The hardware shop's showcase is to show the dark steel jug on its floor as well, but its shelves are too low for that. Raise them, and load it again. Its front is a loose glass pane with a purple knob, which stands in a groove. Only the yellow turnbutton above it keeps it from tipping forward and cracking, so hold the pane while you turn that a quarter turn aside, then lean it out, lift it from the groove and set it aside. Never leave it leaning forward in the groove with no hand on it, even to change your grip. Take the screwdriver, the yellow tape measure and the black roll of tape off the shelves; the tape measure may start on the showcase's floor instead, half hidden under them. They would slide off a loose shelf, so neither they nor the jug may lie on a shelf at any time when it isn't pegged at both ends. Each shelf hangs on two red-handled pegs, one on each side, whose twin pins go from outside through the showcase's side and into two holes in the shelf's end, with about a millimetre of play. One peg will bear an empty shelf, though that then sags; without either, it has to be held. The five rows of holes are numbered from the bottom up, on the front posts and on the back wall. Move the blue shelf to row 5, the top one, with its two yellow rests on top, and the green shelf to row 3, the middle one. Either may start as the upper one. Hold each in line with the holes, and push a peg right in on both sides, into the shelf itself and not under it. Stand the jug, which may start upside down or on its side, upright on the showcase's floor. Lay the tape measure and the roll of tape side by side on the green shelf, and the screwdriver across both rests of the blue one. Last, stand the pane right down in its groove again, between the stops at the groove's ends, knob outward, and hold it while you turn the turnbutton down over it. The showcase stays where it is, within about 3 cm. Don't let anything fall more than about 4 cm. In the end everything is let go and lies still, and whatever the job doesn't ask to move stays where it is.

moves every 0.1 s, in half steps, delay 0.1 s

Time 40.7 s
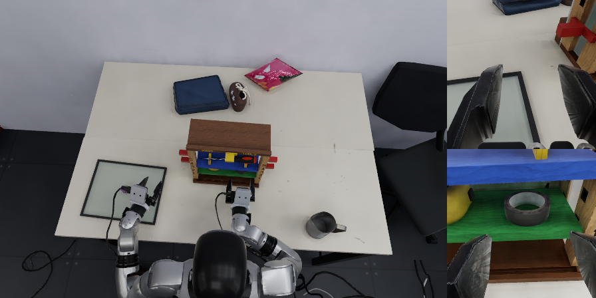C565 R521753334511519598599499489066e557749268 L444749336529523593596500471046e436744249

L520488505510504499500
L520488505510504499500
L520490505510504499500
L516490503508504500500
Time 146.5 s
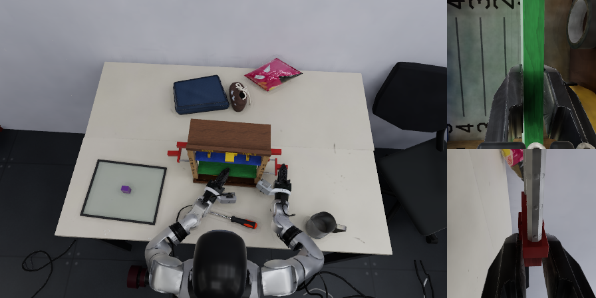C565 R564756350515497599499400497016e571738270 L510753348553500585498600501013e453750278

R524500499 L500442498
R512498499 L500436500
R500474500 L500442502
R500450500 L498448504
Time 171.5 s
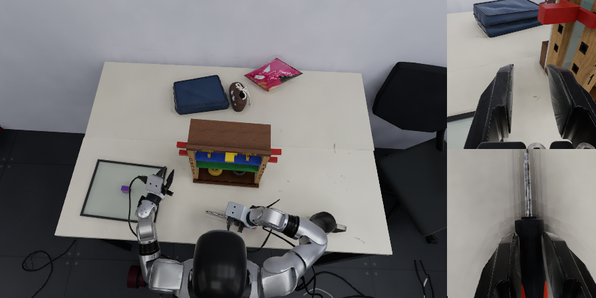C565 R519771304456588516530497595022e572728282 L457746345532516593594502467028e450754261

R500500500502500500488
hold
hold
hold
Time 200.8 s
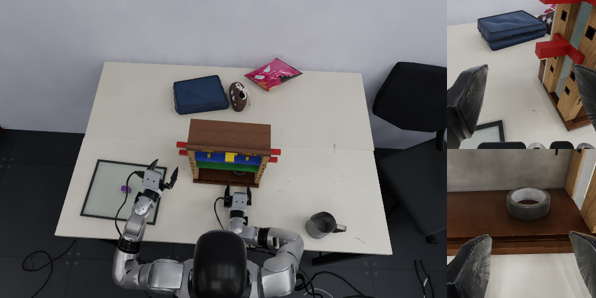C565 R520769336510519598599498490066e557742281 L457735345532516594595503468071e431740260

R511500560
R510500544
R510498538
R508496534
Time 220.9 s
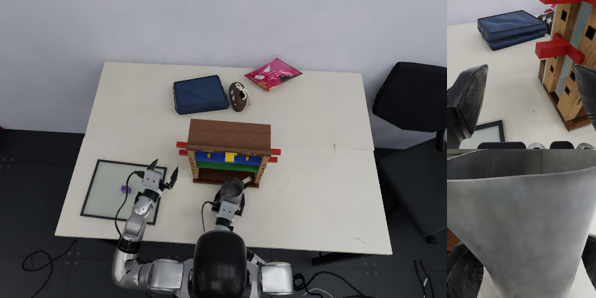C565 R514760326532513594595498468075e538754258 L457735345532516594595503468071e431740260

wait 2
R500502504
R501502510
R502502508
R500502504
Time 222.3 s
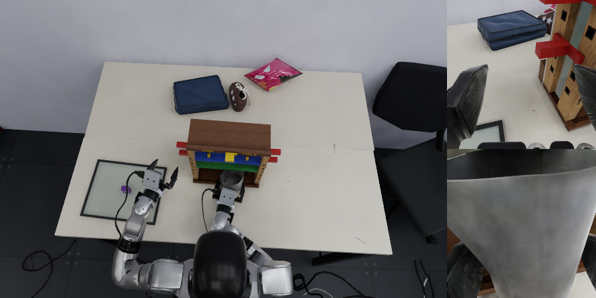C565 R515760339531512594595498469074e536753267 L457735345532516594595503468071e431740260

R510506546
R510506542
R510506532
R509504528
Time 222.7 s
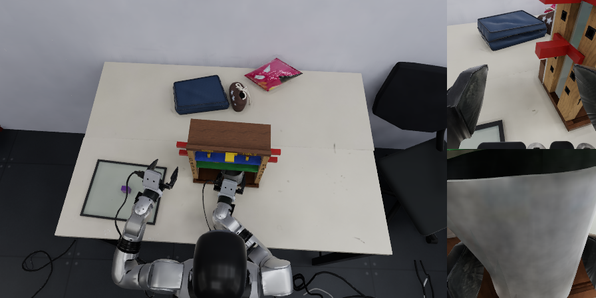C565 R516760346531513594595497469074e535751272 L457735345532516594595503468071e431740260

R507502524
R507500522
R505500522
R505500520
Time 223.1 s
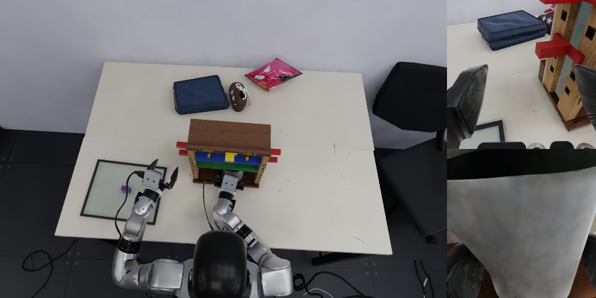C565 R516761350531513594595497469074e535750274 L457735345532516594595503468071e431740260

R505500514
R504500508
R504502504
R502506504
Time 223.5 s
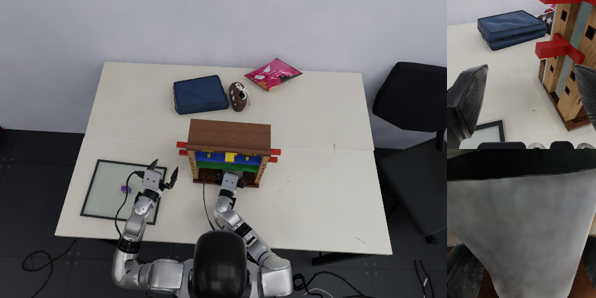C565 R517761351531514594595497469074e534750275 L457735345532516594595503468071e431740260

R502506504
R502504504
R502500504
R504500504
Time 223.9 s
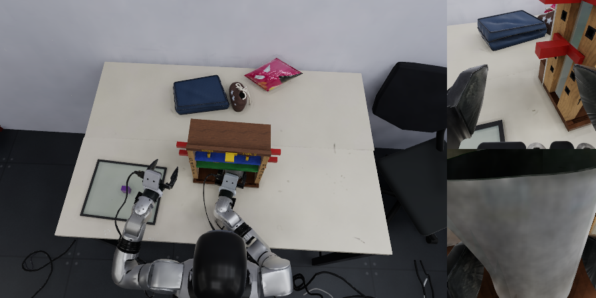C565 R516762351531513594595499468074e534749275 L457735345532516594595503468071e431740260

R504500504
R504500504
R504500504
hold
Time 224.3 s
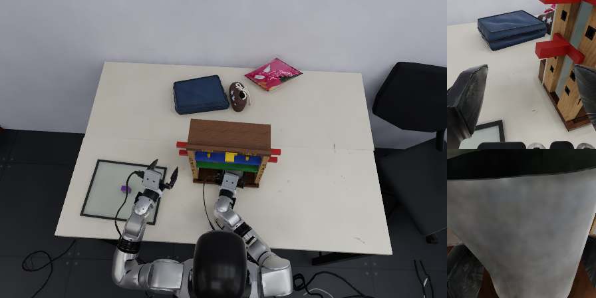C565 R517762351531513594595499469074e534749275 L457735345532516594595503468071e431740260

hold
hold
hold
L482510493492498502479
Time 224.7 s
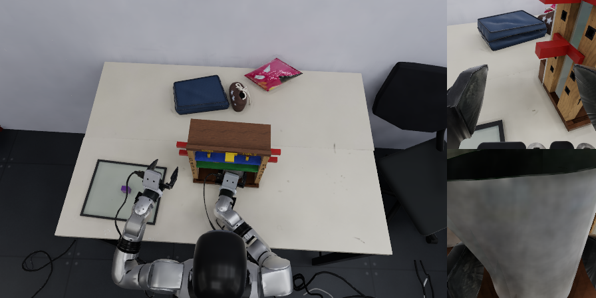C565 R517762351532514594595499468074e534749275 L457735345532516594595503468071e431740260

R500502500 L463522484484496503479
R500502500500500500514 L443532477474492505488
R500502500500500500510 L435532473472492505500
R500502498500500500509 L441526479476492505500
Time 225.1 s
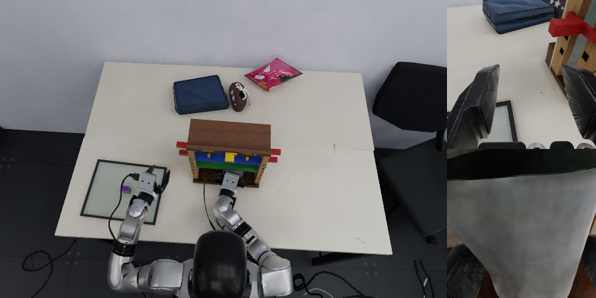C565 R517762352532513594595499468082e534749275 L449740341528529592596502471051e429737256

L439526477478492505500
L435530475476490505500
L437530475476490505500
R495502486 L437530477474490505500
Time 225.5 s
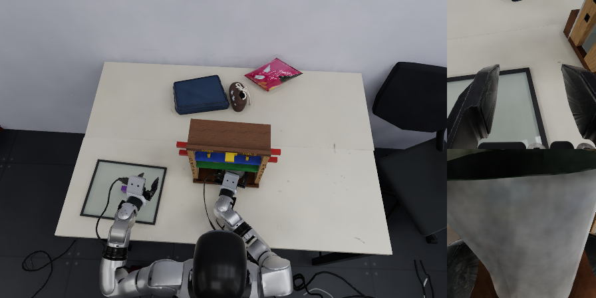C565 R517762352532513594595499468083e534750275 L438747337522544587597501475051e426732253

R493502472 L433532475472490505500
R488498471 L435530475474492505500
R486494469 L433532473476490505500
R488494467 L429534474474490507500
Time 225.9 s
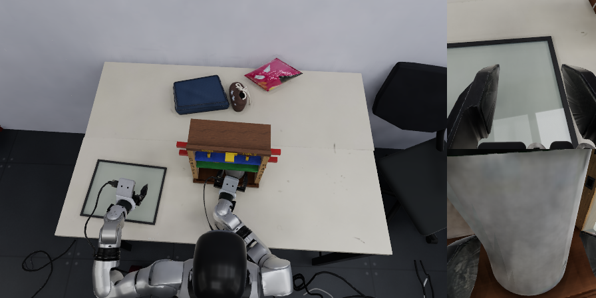C565 R516763347532514593595499467083e535751272 L429753332517557580598500479051e424727251

R486494469 L433530475476490507500
R488494467 L431530473474490507500
R488496463 L428536470472488507500
R488496465 L432536471472490509500
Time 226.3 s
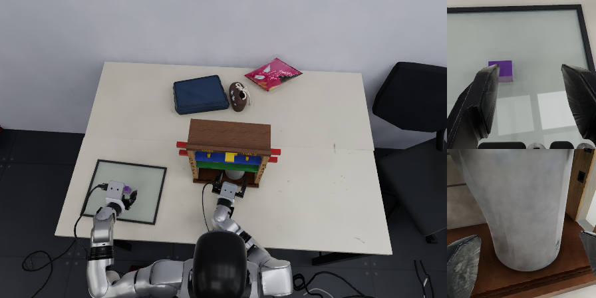C565 R515763342532514594595499467083e535752269 L419758328512568572599501483051e423724252

R492492464502498498500 L455524480482492505500
R496490462504496496500 L478512491492496502500
R506476468509492488460 L492502498
R513462479517488479460 L494498500
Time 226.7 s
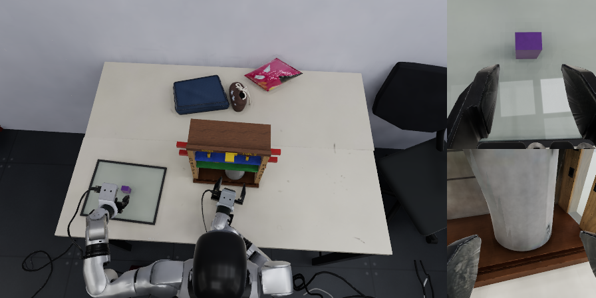C565 R514762335530512595595497470071e538753264 L413762325508575566599501486051e422722253

R519450487521484471460 L494496500
R521446489522482469477 L494496500
R523444489524480467490 L494496500
R526444491524482469500 L496496500
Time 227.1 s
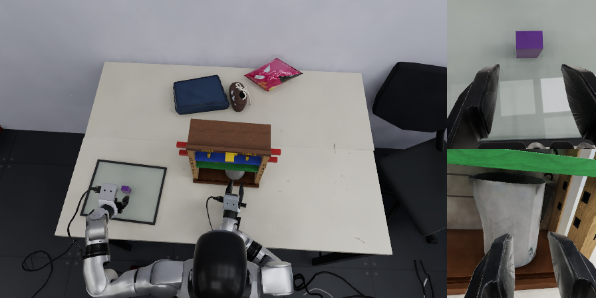C565 R519753334521494598596482479029e548753263 L412762325508575566599502487051e422722253

R526444491524482469500 L498496502
R526444491524482469500
R528444491524482467500
R528444491524482469500
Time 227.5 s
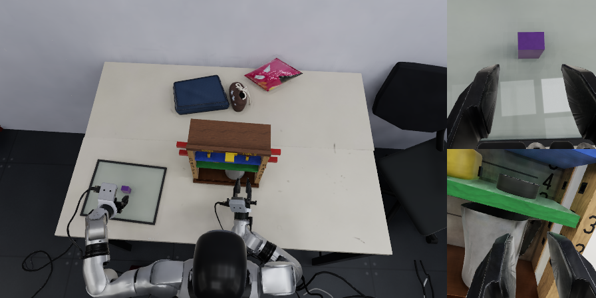C565 R524745333508479597593467486029e558750263 L412761325507575566599502487051e422721253

R530442492526482469500e557468487
R532440492526484469500e555462487
R534440492528484469500
R534438492528482469500
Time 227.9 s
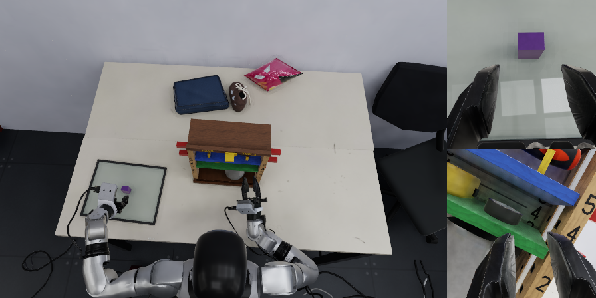C565 R529737333490466594586450491029e569743262 L412761325507575566599502487051e422721253

R534440494526482469500
R536440494526484469500
R536440494526484469500
R538440494528484469500
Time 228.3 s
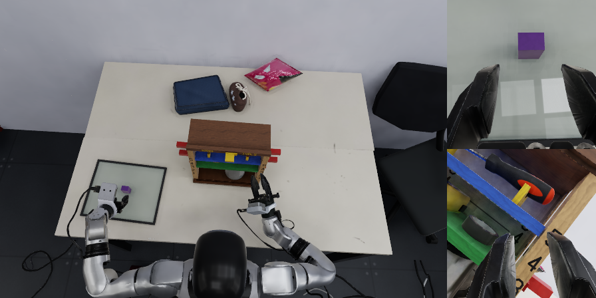C565 R535726332469456584574433492029e578732261 L412761325507575566599502487051e422721253

R528458499519490479500
R526460499519492483500
R526462501517494483500
R530460500519494479500
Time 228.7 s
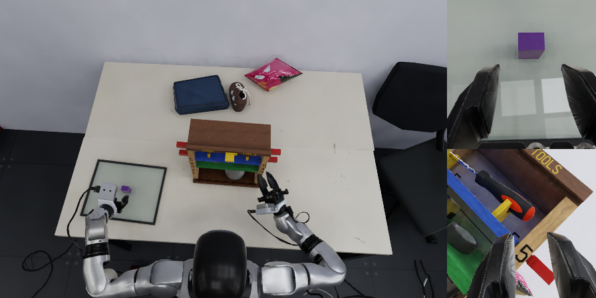C565 R538721331458453577567426492029e582726261 L412761325507575566599502487051e422721253

R522470501513496485500
R520472503511498487500
R520474503511498489500
R522472503513498489500
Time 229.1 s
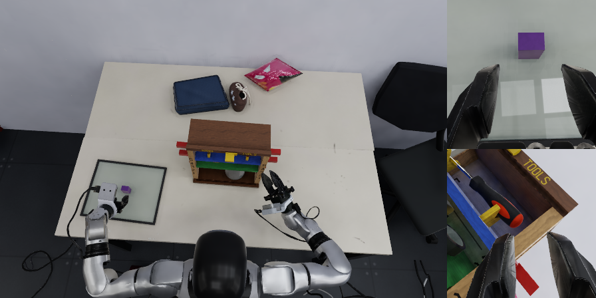C565 R540717330450452572561421490029e584721261 L412761325507575566599502487051e422721253

R522474503511498489500
R522472503511500489500
R522472503511500489500
R520474505512502491500
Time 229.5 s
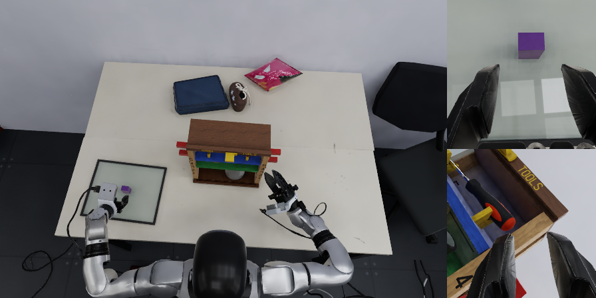C565 R542715330444452567557418489029e584719262 L412761325507575566599502487051e422721253

R516480505508502494500
R514484505506504496500
R514486505504504498500
R514486507504506498500
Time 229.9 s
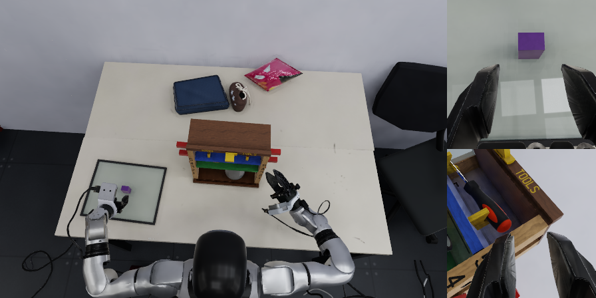C565 R543713330442452565555417488029e584718262 L412761325507575566599502487051e422721253

R514486507504506500500
R512488505504506500500
R508492504
R506496502
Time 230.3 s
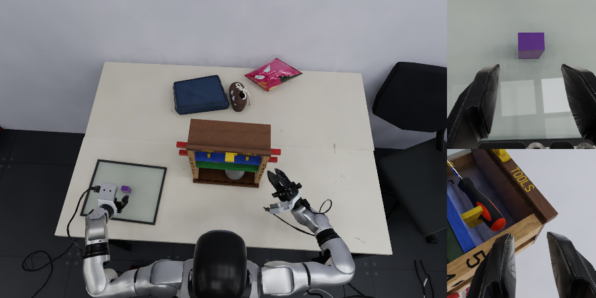C565 R544712331442452566553417485029e584717262 L412761325507575566599502487051e422721253

hold
hold
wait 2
L503512510
L507522522
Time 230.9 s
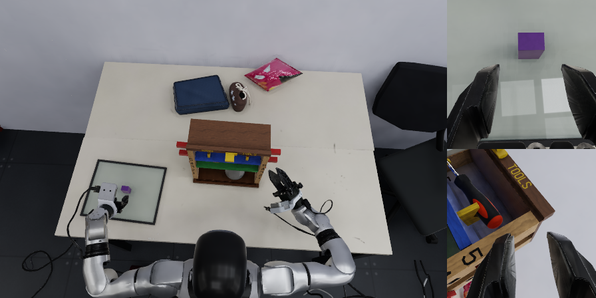C565 R545712331443451566553417485029e585717262 L412761326508575566599502486051e422722254

L505534526
L501538518
L501538512
L498526506
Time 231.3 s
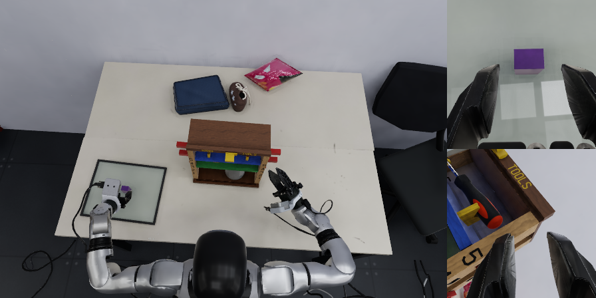C565 R545712331443451566553417485029e585717262 L414765330508574567599502486051e423724258

L500522506
L500518506
L503518510
L500520508
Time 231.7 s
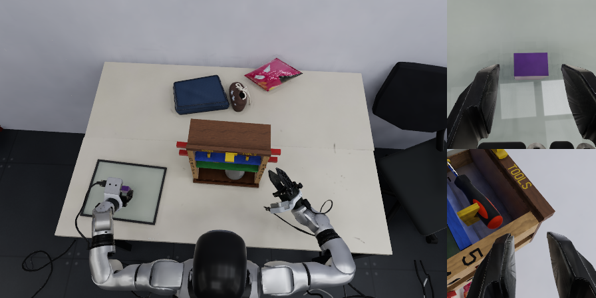C565 R545712331443451566553417485029e585717262 L414768332508575566599502486051e423725260

L500520508
L500518508
L502512504
L502510500
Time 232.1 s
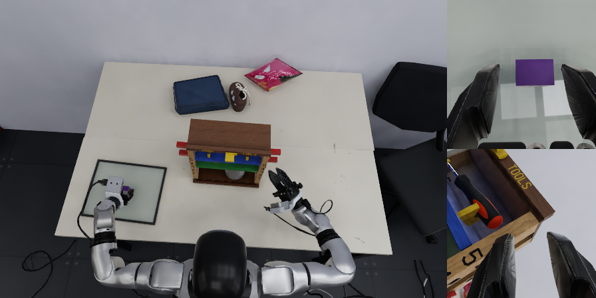C565 R545712331443451566553417485029e585717262 L414770334507575566599502487051e424727262

L502506498500500500460
L502506498500500500460
L502504498498500500463
L502502500500500500475
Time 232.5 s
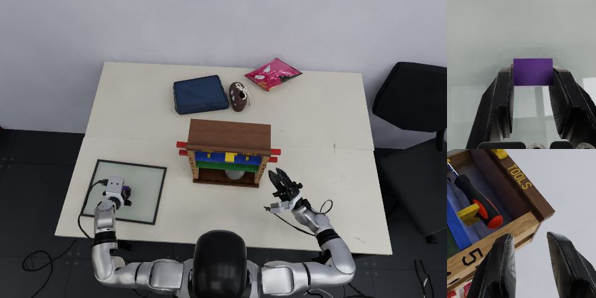C565 R545712331443451566553417485029e585717262 L414770334507575566599502487026e424727262

L502504500500500500475
L502502500500500500475
hold
hold
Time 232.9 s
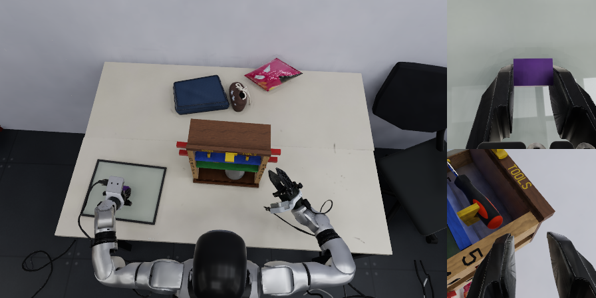C565 R545712331443451566553417485029e585717262 L414770334507575566599503487026e424727262

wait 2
L502480498
L502458498
L491430484504498502490
L483408477514498503490
L474386467524498509490
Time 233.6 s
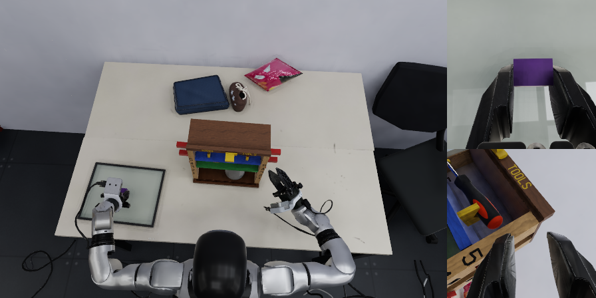C565 R545712331443451566553417485029e585717262 L412767329505577563599503488026e423724258

L474372467531498510490
L483374481535506522490
L494386494536512532490
L504410506532518540490
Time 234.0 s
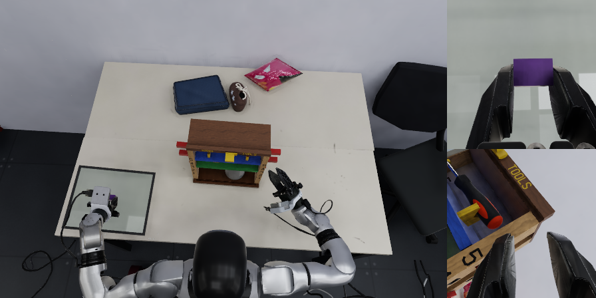C565 R545712331443451566553417485029e585717262 L408750320498570572598514489026e422719246

L507428512526518545490
L511442517524520545490
L511450517520520547490
L513456519520520547490
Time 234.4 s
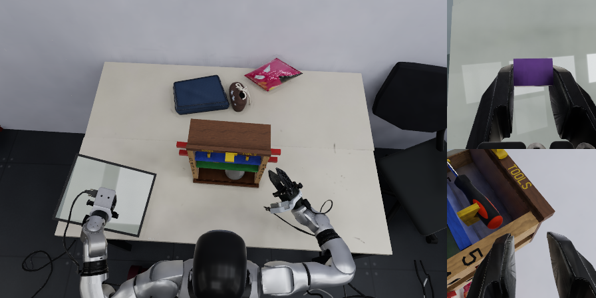C565 R545712331443451566553417485029e585717262 L409743321492561579592535482026e423718242

L515460519518520547490
L515462521520520545490
L517468519518520545490
L519470517518520545490
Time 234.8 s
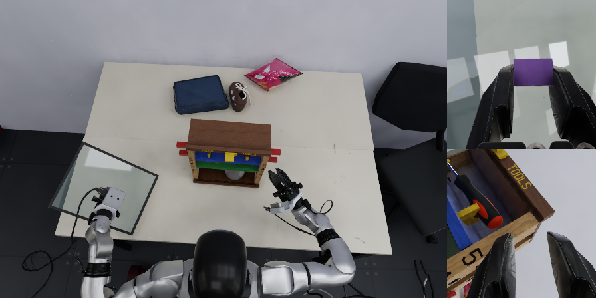C565 R545712331443451566553417485029e585717262 L412738324487552585577559476026e423718240

L521472517518520545490
L523474515518522543490
L525474513520522543490
L527476511522524541490
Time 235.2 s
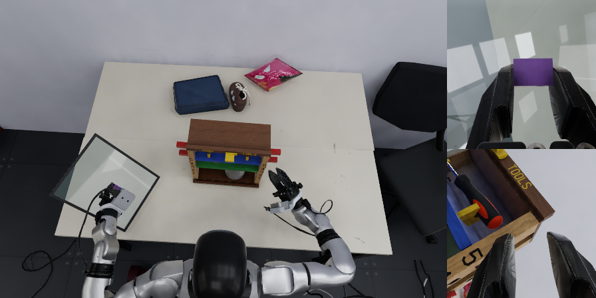C565 R545712331443451566553417485029e585717262 L416735326486541590558577473026e424717239

L530476508522526541490
L534480504524528537490
L536482500526530535490
L542486494528532531490
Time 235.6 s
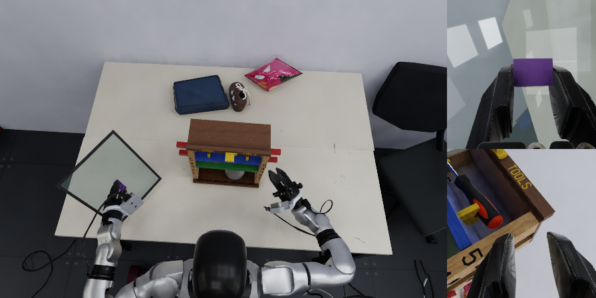C565 R545712331443451566553417485029e585717262 L421732327492529596535590476026e424717237

L544492490527532527490
L549498483529536521490
L553502477529538517490
L555504473529538513490
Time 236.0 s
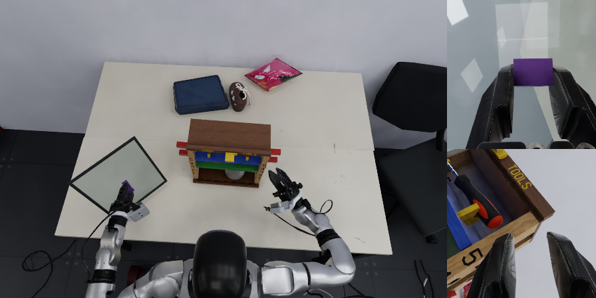C565 R545712331443451566553417485029e585717262 L429732325508514599517597485026e426719235

L557504473529540511490
L559506473529540511490
L561508471528540509490
L565508471526538509490
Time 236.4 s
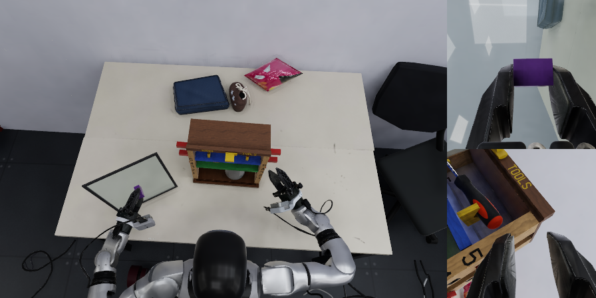C565 R545712331443451566554417485029e585717262 L439733321531499595506600499026e427722235

L569508472524538509490
L577508478522536507490
L583506482522536505490
L565504487516526503490
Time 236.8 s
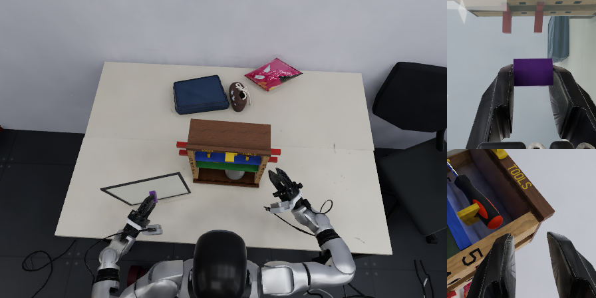C565 R545712331443451566554417485029e585717262 L453735317553488584500599514026e427727237

L570500490512522501490
L574498496510518499490
L568494501508514500490
L568496505504510500490
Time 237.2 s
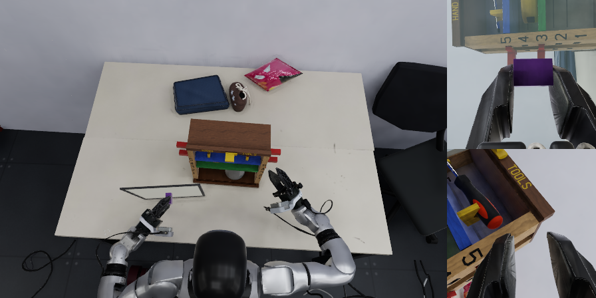C565 R545712331443451566554417485029e585717262 L464736316563485576500598519026e428731240

L573496510500506498490
L563492509502506496490e517536517
L567494509500506496490e521540519
L573494512
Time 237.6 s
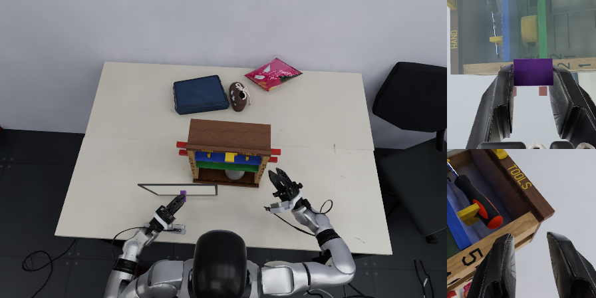C565 R545712331443451566554417485029e585717262 L475736318566486574499598520026e430736243

L566492507500506496490
L566494507498506496490
L573496510498506498490
L566490507500506496490
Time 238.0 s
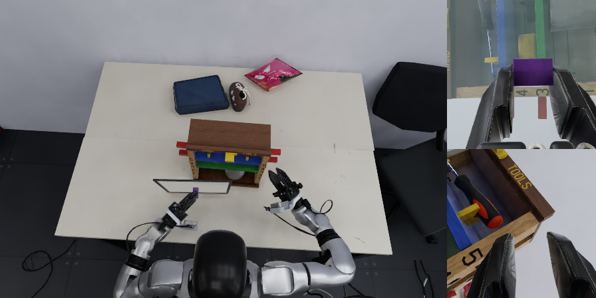C565 R545712331443451566554417485029e585717262 L485736321568487573498598519026e434743248

L566492505500506498490
L564494505500506498490
L566490505502508496490
L546492498500506496490
